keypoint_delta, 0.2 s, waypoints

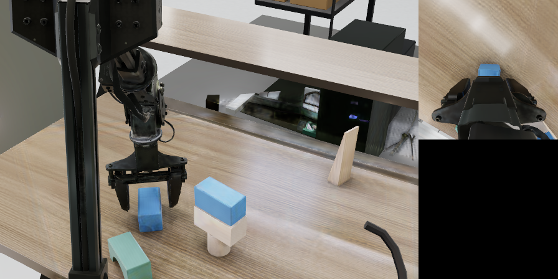R -80 468 620, 0 100 1, 99 0 14, 51. Camera 502, 0 52 85, 100 0 0

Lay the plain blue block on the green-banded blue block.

R500509501495499500505499498
